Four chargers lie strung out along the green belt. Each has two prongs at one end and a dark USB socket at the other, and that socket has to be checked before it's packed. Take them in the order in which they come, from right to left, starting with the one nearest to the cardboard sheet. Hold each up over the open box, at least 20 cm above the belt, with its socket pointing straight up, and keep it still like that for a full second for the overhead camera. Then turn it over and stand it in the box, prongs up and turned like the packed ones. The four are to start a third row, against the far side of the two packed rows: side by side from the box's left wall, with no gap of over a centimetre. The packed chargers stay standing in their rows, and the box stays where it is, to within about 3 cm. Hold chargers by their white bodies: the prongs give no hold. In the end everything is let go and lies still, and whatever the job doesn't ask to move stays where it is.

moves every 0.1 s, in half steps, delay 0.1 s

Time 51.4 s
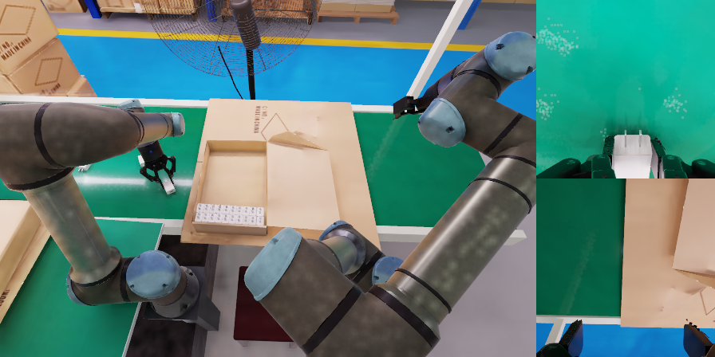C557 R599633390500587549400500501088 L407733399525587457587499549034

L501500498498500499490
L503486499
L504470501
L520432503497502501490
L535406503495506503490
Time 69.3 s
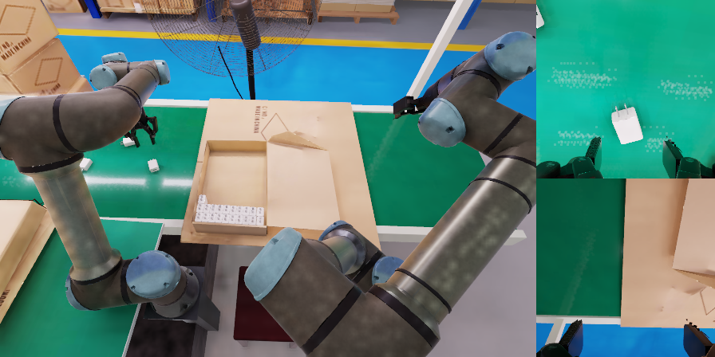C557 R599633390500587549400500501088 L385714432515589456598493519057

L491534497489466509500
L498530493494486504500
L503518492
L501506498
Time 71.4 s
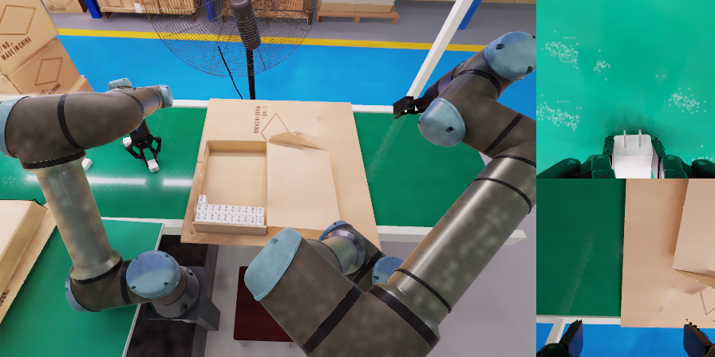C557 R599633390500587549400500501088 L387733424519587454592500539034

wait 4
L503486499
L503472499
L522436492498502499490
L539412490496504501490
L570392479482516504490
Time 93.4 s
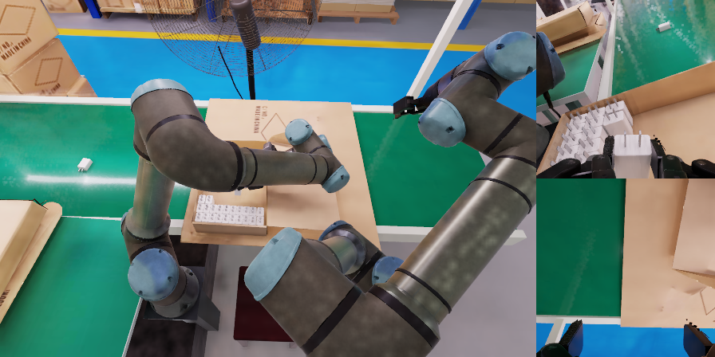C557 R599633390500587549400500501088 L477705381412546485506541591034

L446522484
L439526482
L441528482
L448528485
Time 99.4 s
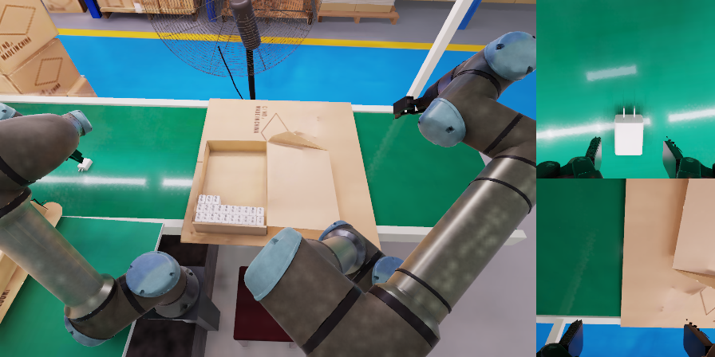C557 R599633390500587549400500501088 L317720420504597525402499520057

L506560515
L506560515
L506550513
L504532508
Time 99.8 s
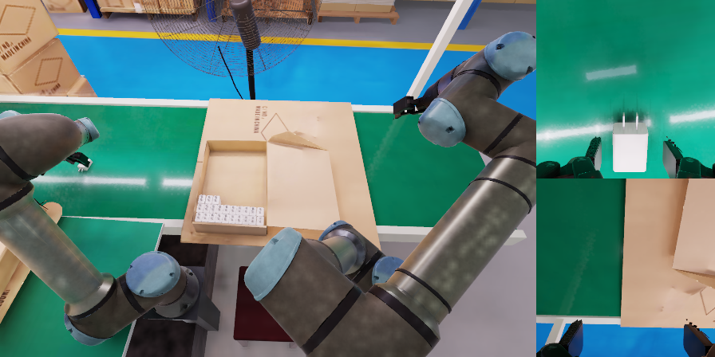C557 R599633390500587549400500501088 L318730422504597525402499520057

L503522505
L504510501501500498466
L504508501501500498466
L504504501500500500467
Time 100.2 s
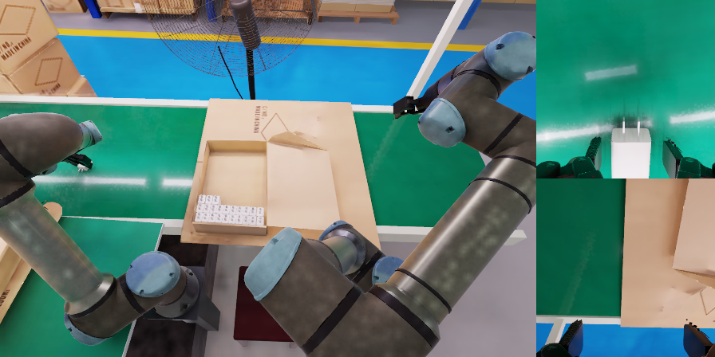C557 R599633390500587549400500501088 L318733423505597525402499520049

L501504498500500500482
L501502498500500500490
L501502498500500500490
L503502499498500499490
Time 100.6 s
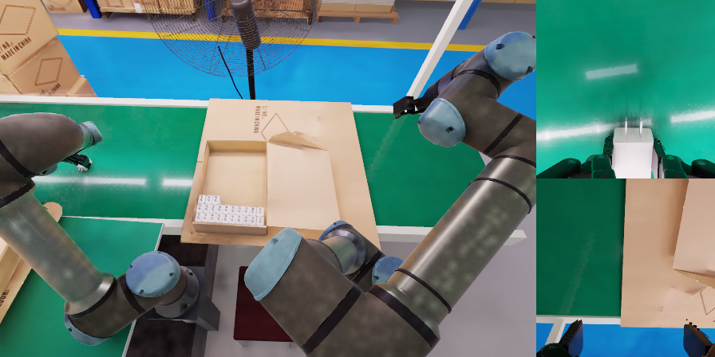C557 R599633390500587549400500501088 L318733423505597526402499520034

hold
L503492499
L502484501
L502462513
L501442530
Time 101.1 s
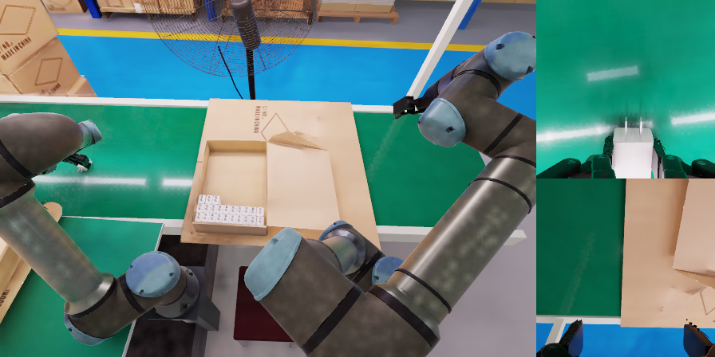C557 R599633390500587549400500501088 L318732423505597524402500520034

L501452553
L502472570
L503508566
L504528552
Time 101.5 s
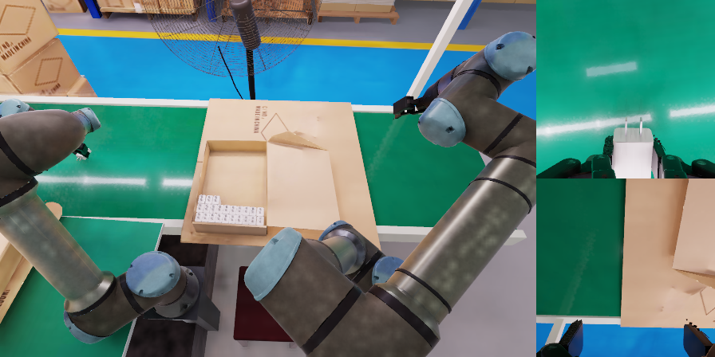C557 R599633390500587549400500501088 L318725433505597525402500520034

L501540528
L500536519
L500526506
L501518504
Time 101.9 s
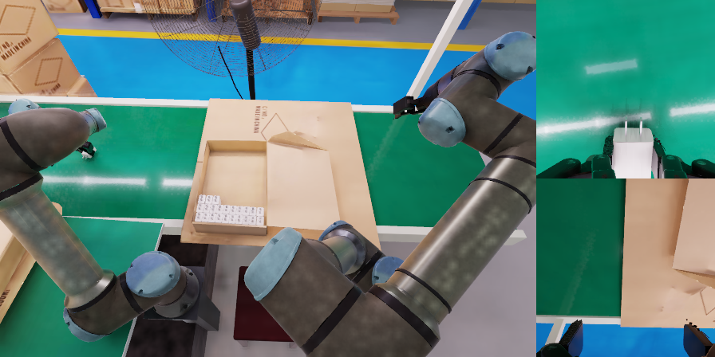C557 R599633390500587549400500501088 L319732438505597525402500520034

L502508501502500501524
L502506501502500501524
L502502501500500500524
L501498503500500500515
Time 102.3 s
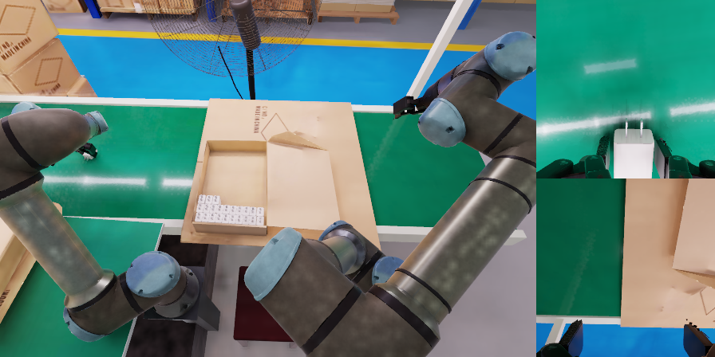C557 R599633390500587549400500501088 L319734438505597525402499520049

hold
hold
hold
hold
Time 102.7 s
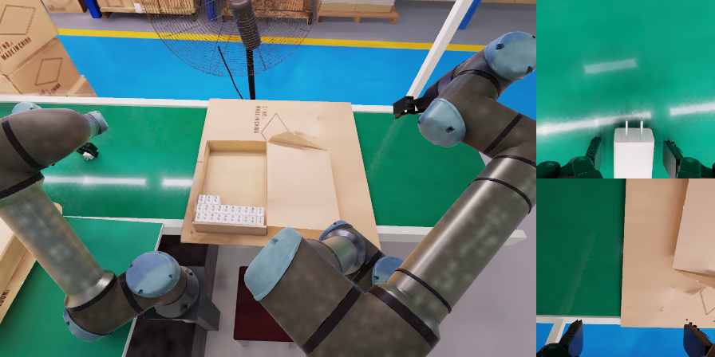C557 R599633390500587549400500501088 L319733438505597525402499520057

L499488497
L497478495
L496456482511500497500
L492444472521500494500
L491442459532500494500
L489450456534500492500
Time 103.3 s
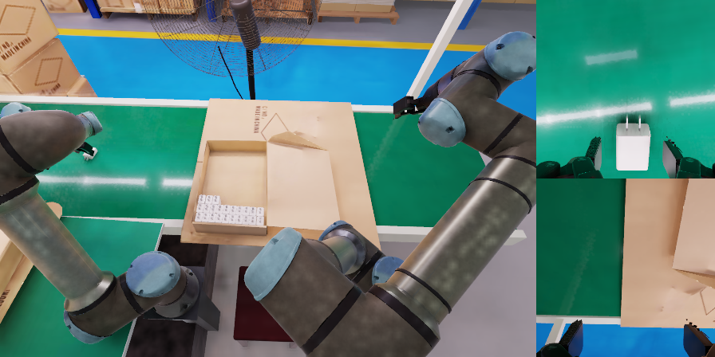C557 R599633390500587549400500501088 L318726435507594533402500520057

L491468463529500495500
L495478477522500497500
L498490493511500499500
L497494497
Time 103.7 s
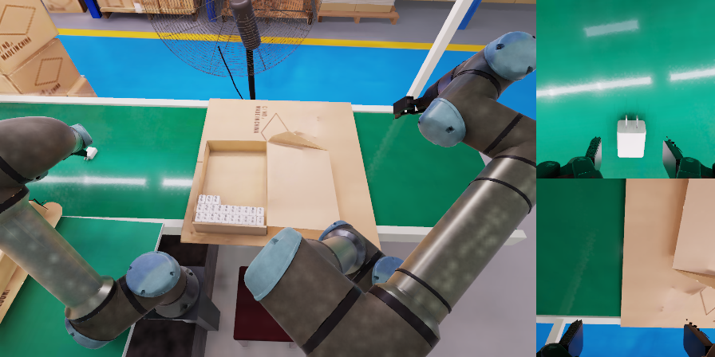C557 R599633390500587549400500501088 L317721429510587548402500520057

hold
hold
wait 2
L501512504
L503522511
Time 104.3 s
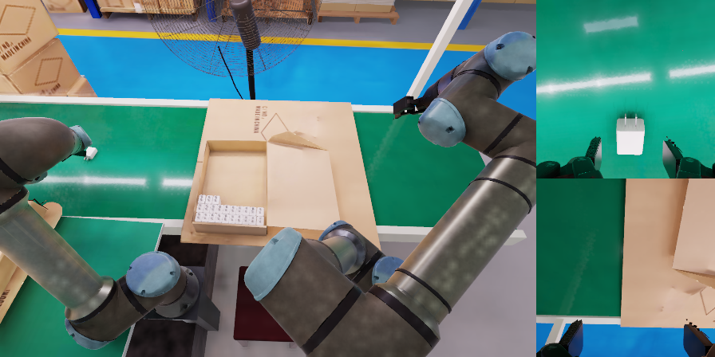C557 R599633390500587549400500501088 L317720429510587549402500520057

L503542522
L505552529
L506552527
L505542523
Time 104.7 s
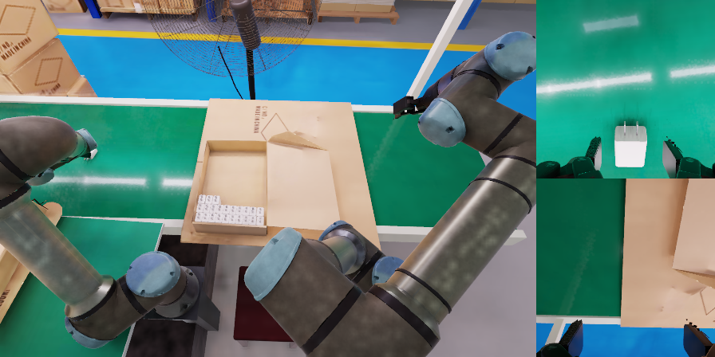C557 R599633390500587549400500501088 L318727433510587549402500520057

L503528516
L502518513
L502508507500500500466
L501504504500500500466
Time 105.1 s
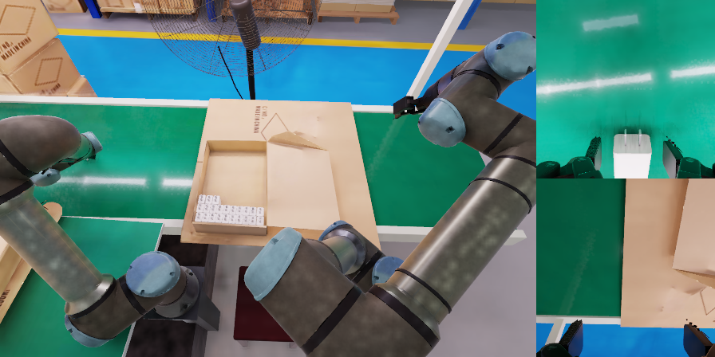C557 R599633390500587549400500501088 L318732436510587549402500520057

L499502502500500500467
L499502502500500500483
L500502500500500500490
L502502501500500500490
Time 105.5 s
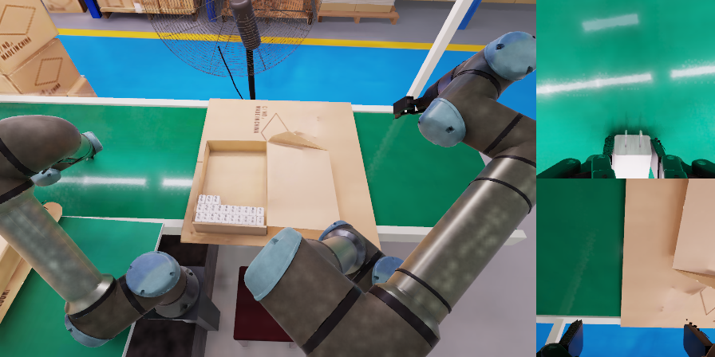C557 R599633390500587549400500501088 L318732436510587549402500520034

L504488499500500500490
L509474499
L537442491497502501490
L562422485496506501490
L599408476483524501490
L617412472472540501490
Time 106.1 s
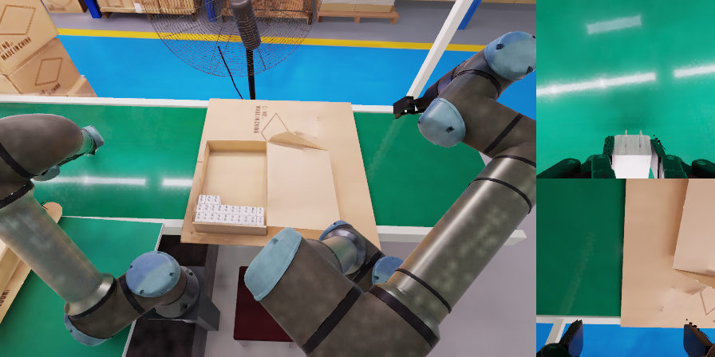C557 R599633390500587549400500501088 L326723434511588546403500523034

L629418467461560504490
L625424468456568504490
L620430468453578503490
L618432468451580501490
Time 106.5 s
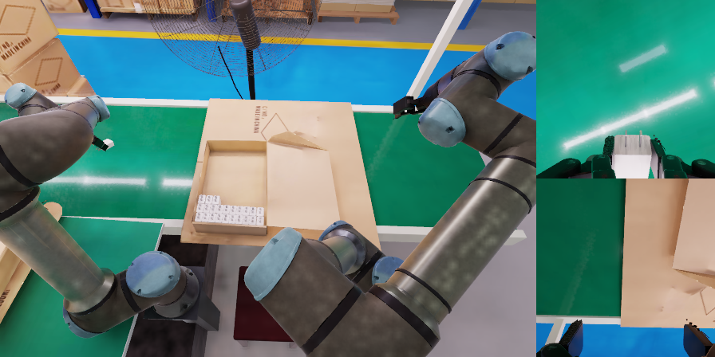C557 R599633390500587549400500501088 L348709428522596517417509556034

L618436468452584499490
L621434467450586498490
L623436467451588496490
L623438465449588496490
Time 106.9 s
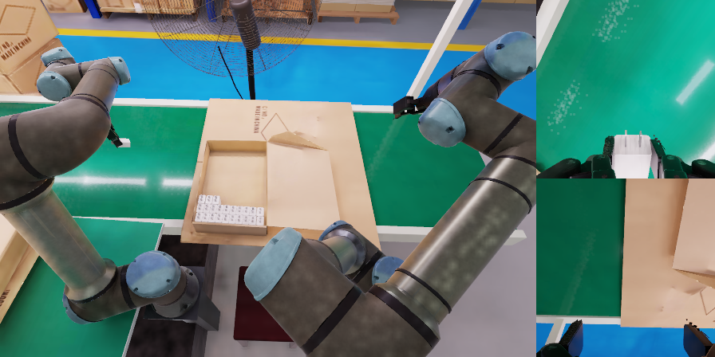C557 R599633390500587549400500501088 L370697422520594474456532584034

L625440468449586494490
L625438468448586493490
L625438468444584490490
L625438468442584489490
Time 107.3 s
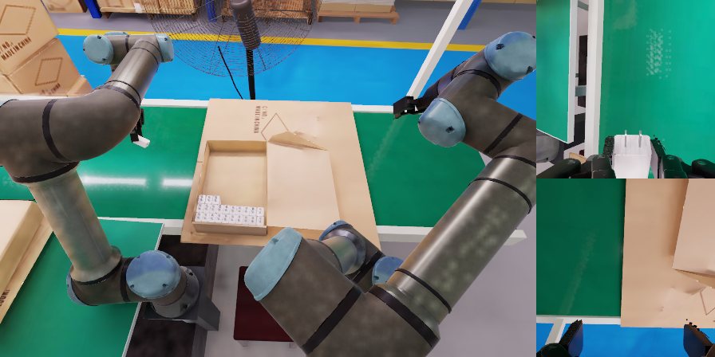C557 R599633390500587549400500501088 L393685416499579439505561579034

L625440468441582489490
L624440470438580490490
L621440471434578490490
L621442473431578492490
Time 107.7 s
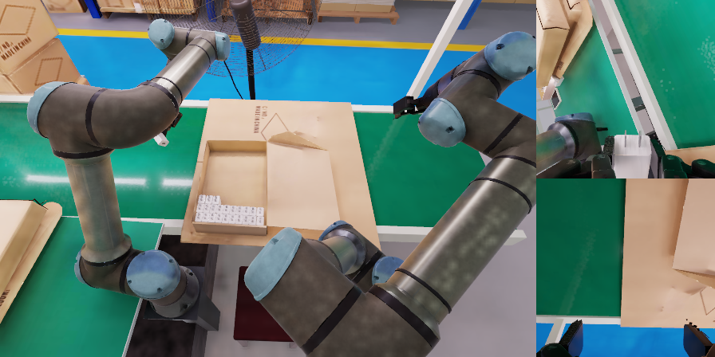C557 R599633390500587549400500501088 L416674410467552422542583537034

L616442474424576494490
L616444475421574497490
L609446477415570501490
L606448479415568503490
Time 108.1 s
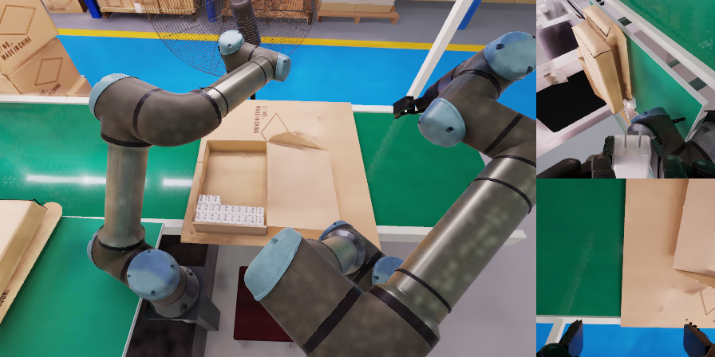C557 R599633390500587549400500501088 L437664405431517430548584473034

L597452482408564509490
L594456485406560515490
L587460487405554525490
L585460486408550530490
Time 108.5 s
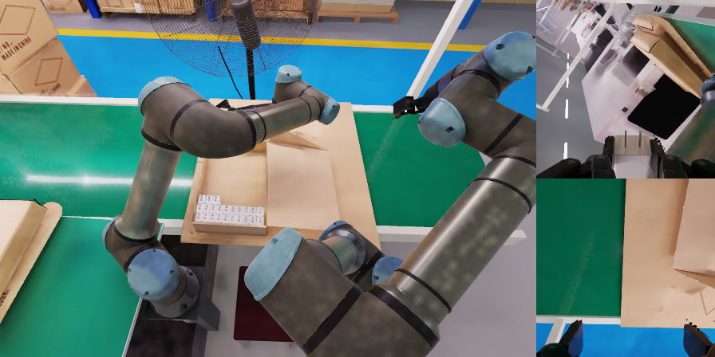C557 R599633390500587549400500501088 L455655402409479464520553418034

L569468489422540533490
L558474492435532531490
L535482495457520521490
L525486496472512516490
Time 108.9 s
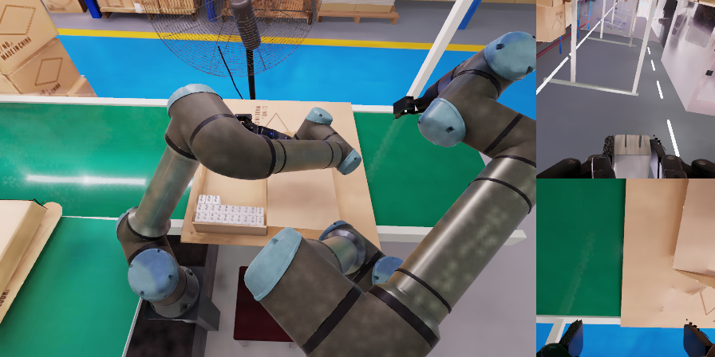C557 R599633390500587549400500501088 L467650400412453503492509401034

L509492499487504506490
L503496499495502503490
hold
hold
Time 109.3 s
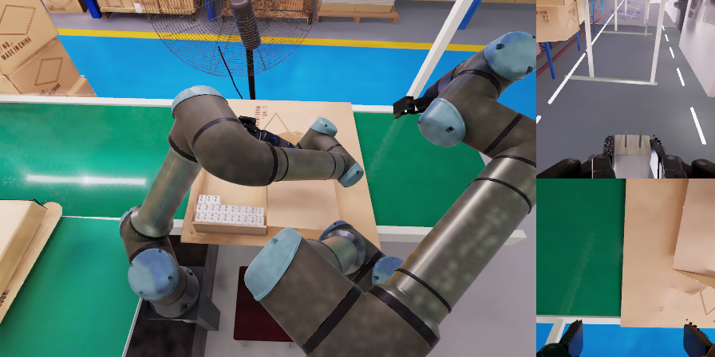C557 R599633390500587549400500501088 L469649400414450511488499401034

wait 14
L503502499509502497490
L503506499517506493490
L506516494541512484490
L509526492558518477490
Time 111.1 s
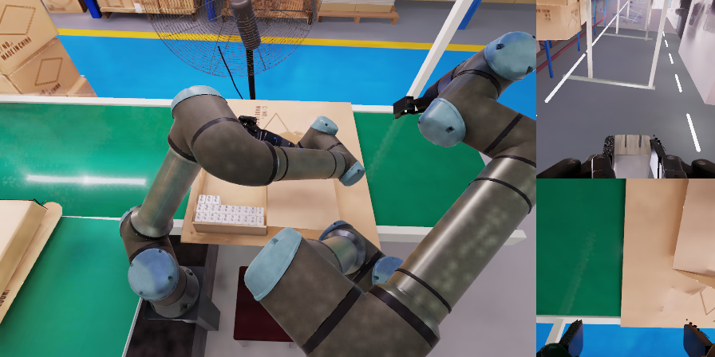C557 R599633390500587549400500501088 L470649399413452509485508401034

L515536488580522468490
L517542487590522465490
L520550484598518465490
L521552482600514466490
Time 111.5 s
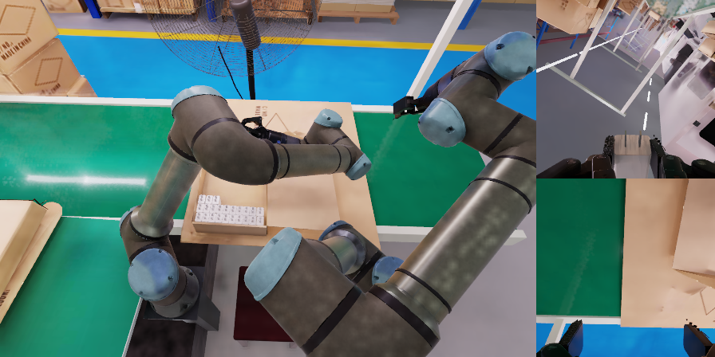C557 R599633390500587549400500501088 L472656397405468501480557420034

L524560479601510468490
L525564477599506468490
L527570475601500470490
L527572475601496470490
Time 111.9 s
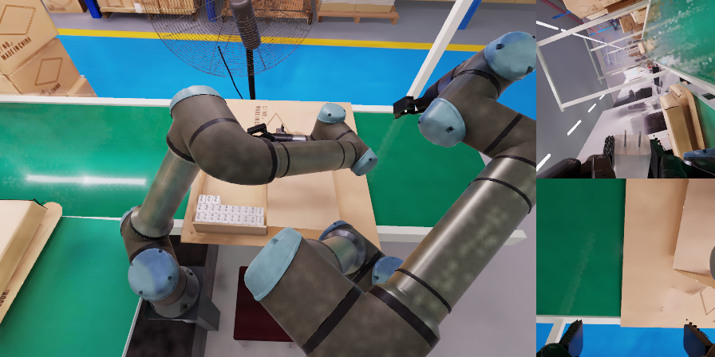C557 R599633390500587549400500501088 L476667393401490493492596472034

L528576473602490473490
L528576473600486472490
L525574475598478472490
L523572476598474472490
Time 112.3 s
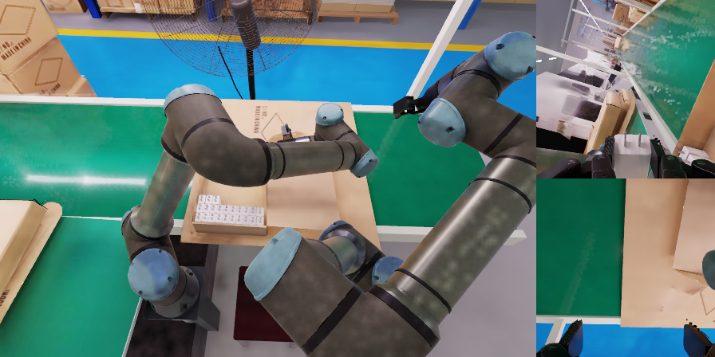C557 R599633390500587549400500501088 L481681389402515488510593535034

L521574475594468472490
L519576475590466475490
L510578476570470481490
L503578478551476485490
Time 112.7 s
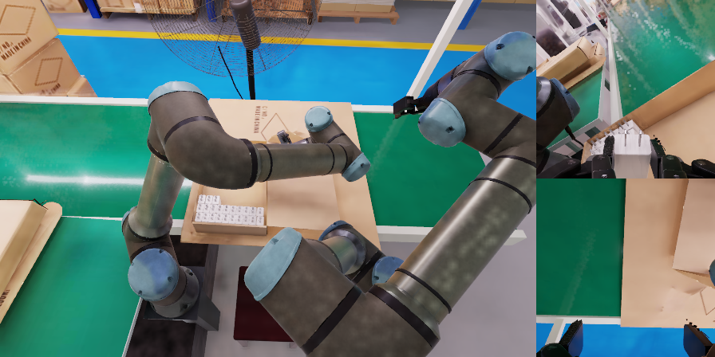C557 R599633390500587549400500501088 L485695384409539486511555583034

L495560484524488491490
L492540487509496497490
L494518494
L497508497
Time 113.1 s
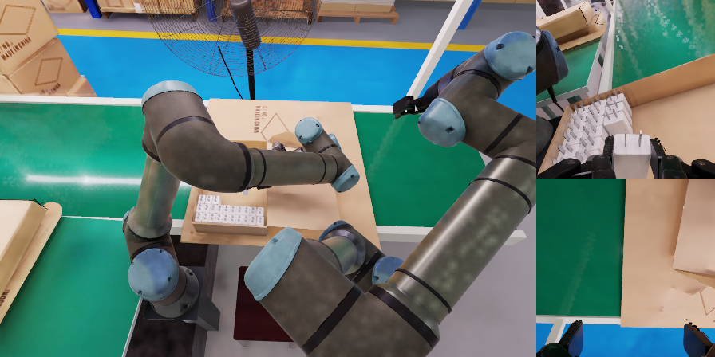C557 R599633390500587549400500501088 L484704381412546486507540591034

hold
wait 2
L490504499
L480508496
L460516489
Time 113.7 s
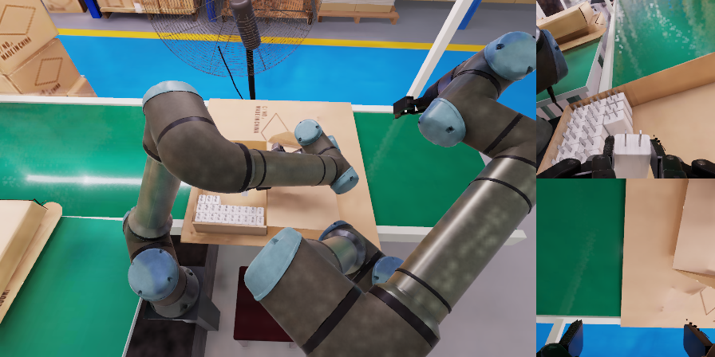C557 R599633390500587549400500501088 L483705381412546486507541591034

L446522484
L437526481
L439528482
L446528484
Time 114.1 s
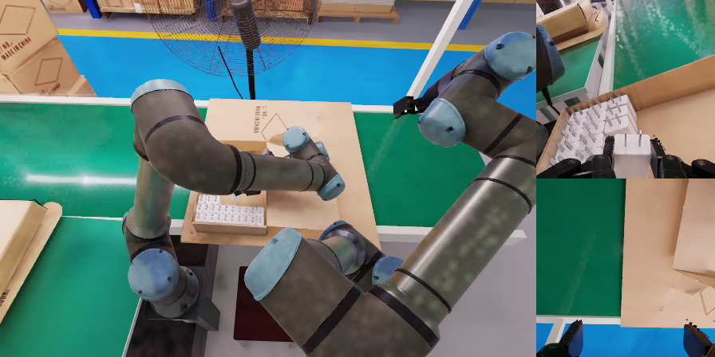C557 R599633390500587549400500501088 L474710378412545486507541591034

L454528487
L465524490
L473520491
L485514495
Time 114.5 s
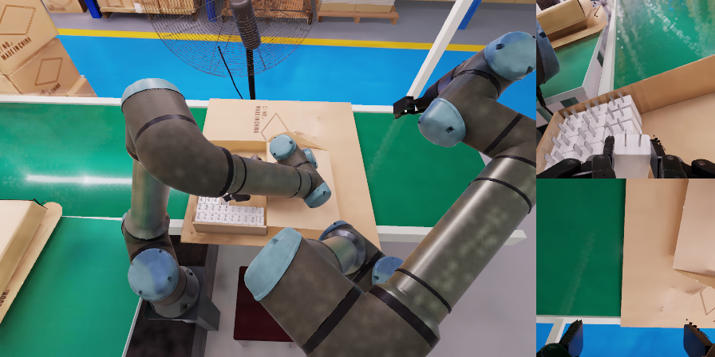C557 R599633390500587549400500501088 L466714375412545486507541591034

L491510497
L496506501501498498514
L497506503501498498510
L499500504501498498510
